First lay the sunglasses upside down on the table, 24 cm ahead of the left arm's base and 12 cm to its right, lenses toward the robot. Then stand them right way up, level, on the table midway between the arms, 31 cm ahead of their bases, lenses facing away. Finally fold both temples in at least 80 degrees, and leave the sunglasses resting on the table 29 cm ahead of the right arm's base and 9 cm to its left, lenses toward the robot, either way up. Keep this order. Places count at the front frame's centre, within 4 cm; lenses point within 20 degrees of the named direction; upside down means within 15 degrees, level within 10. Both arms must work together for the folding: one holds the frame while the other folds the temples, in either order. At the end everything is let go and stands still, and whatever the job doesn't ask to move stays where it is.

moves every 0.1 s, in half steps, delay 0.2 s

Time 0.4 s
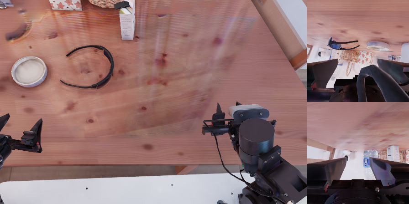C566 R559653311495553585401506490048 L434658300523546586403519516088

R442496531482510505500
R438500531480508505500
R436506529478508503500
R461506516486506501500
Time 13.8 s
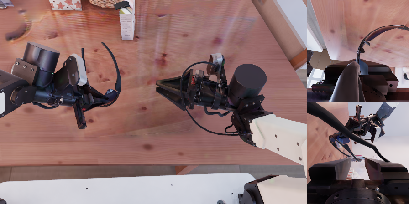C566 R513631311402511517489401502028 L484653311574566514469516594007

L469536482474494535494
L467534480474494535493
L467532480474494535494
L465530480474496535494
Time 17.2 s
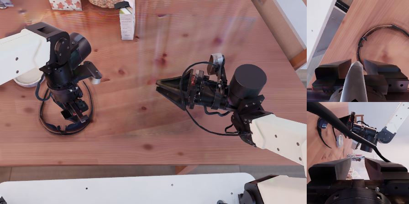C566 R513631311402511518489401502028 L462667303508595470441529576029

L498494500
L498494500
L498494500
L498496500
hold
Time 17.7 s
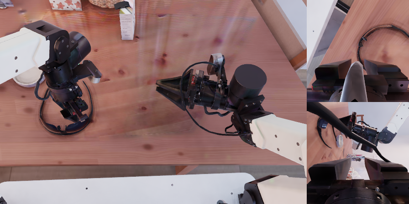C566 R513631311402511518489401502028 L462666303507595470442529576029

hold
hold
L502524492
L503550486502498500500
L507552488
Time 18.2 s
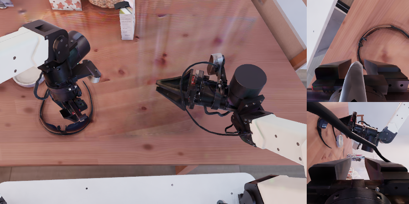C566 R513631311402511518489401502028 L462665303508595470442529576029

L508544496
L508530498502496498491
L506524498500498498491
L506514498500498500474
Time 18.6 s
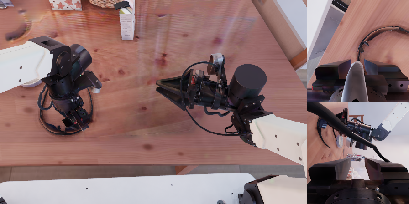C566 R513631311402511518489401502028 L462674300508595471442528576027

L504508498500498500479
L504504500500498500492
L504504500498498498493
L504504500498498498493
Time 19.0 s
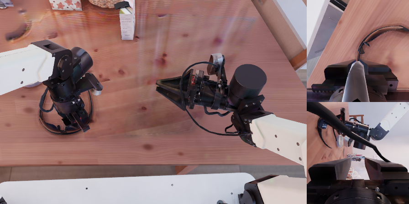C566 R513631311402511518489401502028 L462676300508595471441528576007

L504504498498498500493
R498502498 L506484498502502496493
R498502498500496500500 L508462498506504492493
R496502498 L512454499513510487493
R496500498502496500500 L516458499519516483493
R496498498502494500500 L522466499523520477493
R496498498502494500500 L526470503527520473493
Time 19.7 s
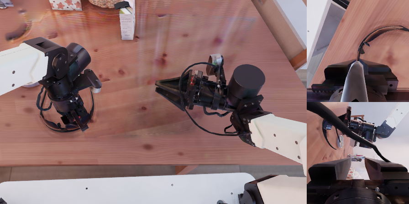C566 R513632311402511517489401502028 L464671300511596475444527578007

R496500496500494500500 L526470503529522473493
R496502496500494500500 L528470505531522474493
R494502496500492500500 L528470505531522474493
R494500496500492500500 L528470507531522472493
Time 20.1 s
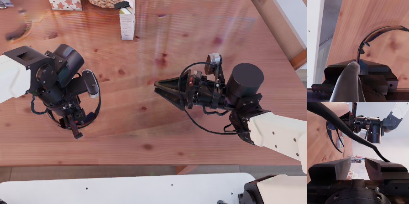C566 R512633311402511514489401501028 L468665300525596490459520589007

R494498496500494500500 L530468505531522472493
R496500494500494500500 L530468505531522472493
R496502496 L530468505531522472493
R496502496500494502500 L530468507531522472494
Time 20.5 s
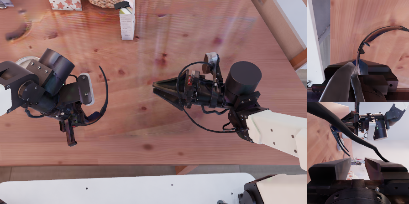C566 R511633310401511511489401501028 L472660300540592503473508596007

R494500496500494502500 L530466507533522472493
R494498496502494500500 L530466507533522472494
R494498496500494500500 L530466507533522472494
R496500496500494500500 L530466507533522472494
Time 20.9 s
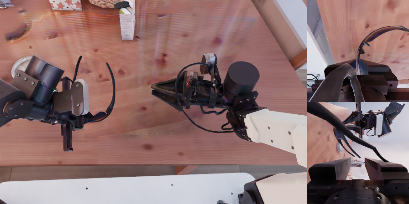C566 R511634310401511509489401500028 L477655300556582513486494599007

R496502496500494500500 L530464505533522472494
R496502496500494500500 L530464505533522472494
R496500496500492500500 L528464505534522470494
R494500494500492500500 L528464505536522470494
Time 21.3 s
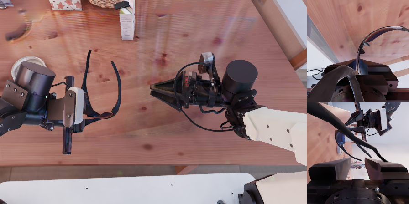C566 R510634309401511506489401500028 L481652300569571518496480598007

R494502494498494500500 L528462503536522470494
R496502494498494500500 L528460503536520470494
R496502496 L528462503535520472494
R496502496500494500500 L526462503535522472494
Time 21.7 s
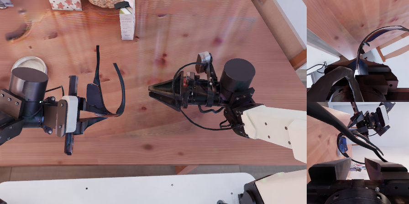C566 R509634309401511503489401499028 L486647300583552519504460591007

R496500496500494500500 L526464503533522472494
R496500496500492500500 L526466501534522470494
R496502496500494500500 L524466501536520470494
R496502496500494500500 L522466501535520472494
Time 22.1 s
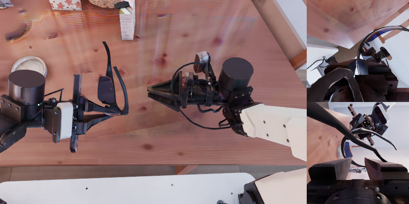C566 R509634308401511500489401499028 L491643300593533516507443582007

R496500496 L514472501525512481494
R496500496 L512474499521512483494
R496500496498496500500 L514478499521512483494
R498500498500494500500 L514480499521512481494
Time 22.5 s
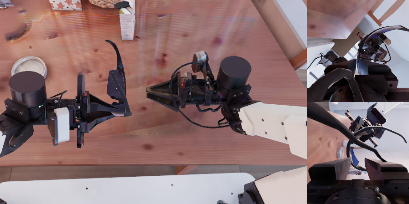C566 R508635308401511498489401499028 L494639299598517510506429570007

R498500496 L514478499521512481494
R498502496 L512478499519512483494
R498502496498496500500 L512478499519512483494
L510482499517508487494
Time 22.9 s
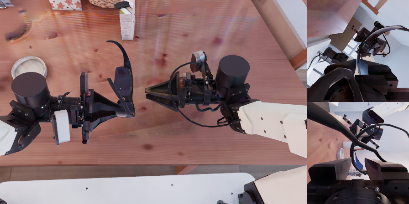C566 R508635308401511496489401498028 L497637299600506503503421561007

L506486498510504493494
L502490500
L500494502
L500496502
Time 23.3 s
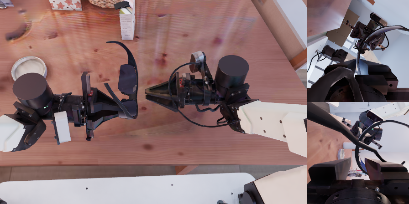C566 R507635307401511495489401499028 L498635299600500498501416554007

L500496502
L500496502
hold
hold
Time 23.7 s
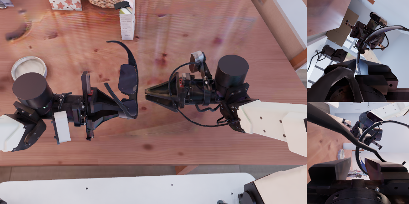C566 R507635307401511494489401499028 L498635299600500498501416554006

R474502497500502504500
R448506495498504506500
R448502497500506506500
R460498504500506504500
R474498507500504504491
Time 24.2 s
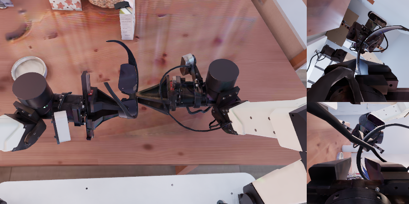C566 R501636305401509493491400499028 L498635299600500498501416554006

R482498505498504502491
R492498504500504500475
R498498504500504500479
R500502504498504500490
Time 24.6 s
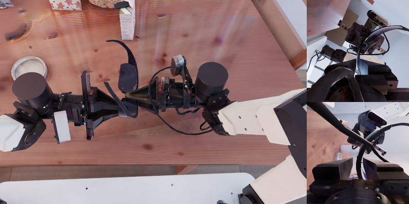C566 R496636305401508494492400499015 L498635299600500498501416554006

R500502504498502500490
R500502504498502500490
R500502504 L500502500500500500514
R500502504 L500502500500500500514
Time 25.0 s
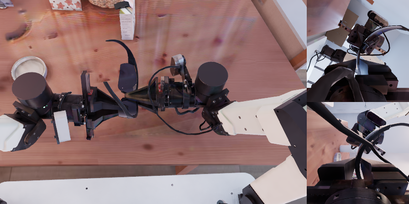C566 R496636305400508494492400499010 L498634299600499498500416554006

L502500500500500500510
hold
hold
hold
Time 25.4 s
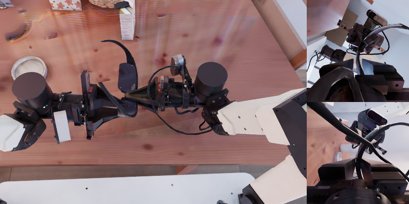C566 R496636306400508495492400500009 L498634299600499498500415553019

R508500504504500498491 L470504501498498500511
R515502511506500496491 L440504501500498500510
R515502511506500496491 L446498497502500500506
R501512522515498489491 L452498496506492504500
R488520537523498483491 L446500501510482508500
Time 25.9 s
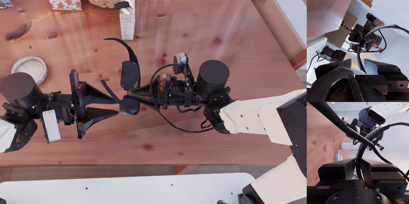C566 R497637307400509497491400499009 L493635300600499501499416554028

R480530547529496475491 L444500505513474513500
R477540551532496470491 L448502507513468515500
R478544545532494466491 L449504509513466515500
R480546537532490466491 L447506511513466515500
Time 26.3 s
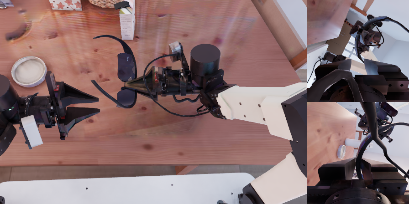C566 R495639314402518496482402487009 L482633300599503512497413549029

R485546529530488465491 L447504511515466515500
R489544525530486465491 L447502509515466515500
R491542522528484465491 L447502509513466515500
R493540520528482465491 L447502509513466515500
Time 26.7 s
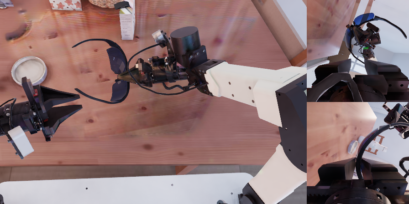C566 R491646323408539498463413467009 L472633302593510535495408539029

R495540514526480465491 L445502509513466515500
R497540512526478467491 L445500509515466515500
R502538508524476467491 L447500509515466515500
R504536506522476467491 L445500511515466515500
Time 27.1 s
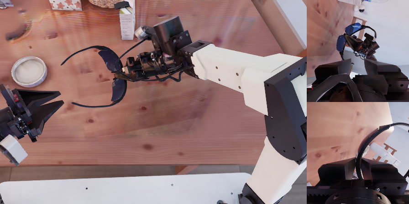C566 R488654328421561498450432446009 L460633304580513559496404527029

R506534504520474467491 L445498511513466515500
R506534502520472467491 L445498509515466515500
R510532499518470467491 L445498509515466515500
R510532497518470467491 L445496509515466515500
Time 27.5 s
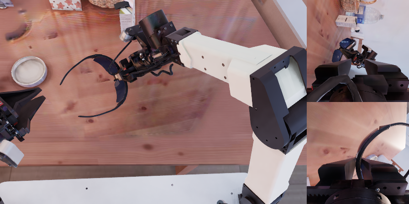C566 R488660330435576497447452430009 L450632306563514576500402517029

R514530497516470469491 L466496506510478508500
R514528495514468469491 L486498501504492504500
R516524493512468469491
R516522491512466469491
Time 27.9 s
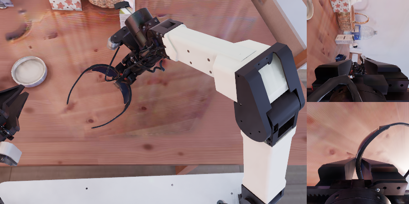C566 R490665331452588496454471416009 L442632307548511587504401510029

R518522491509466470491 L502496498
R520520491507466470491 L502496498
R523518489505464470491 L502496498
R523516487505464470491
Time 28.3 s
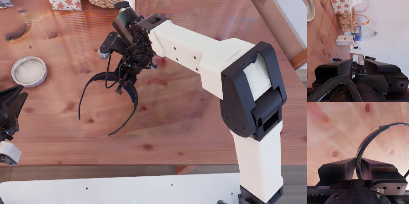C566 R492668331470595496469487406009 L442632308547512588505401511029

R523514485503462470491
R523512485503462470491
R523514487501466474491
R523516489499472478491
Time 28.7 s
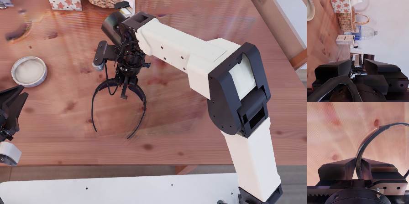C566 R495670330489599497490496401009 L442632307547512587505401511029

R516522491499482486491
R510528491497490490491
R506528490496494494491
R504526492
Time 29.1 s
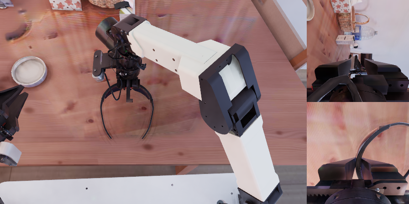C566 R498673330500600499505499400009 L442632307547511587505401510029

R502518494498498498514
R502512496498500498511
R502508494496500498507
R502506492
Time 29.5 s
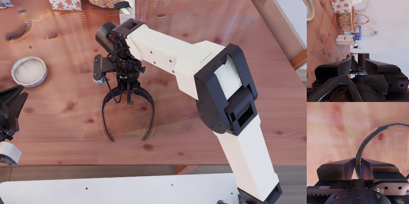C566 R498676329502600498506498400015 L442632307547511587505401510029

R504506492
R502504492
R502484494496500500510
R502468496498500500510
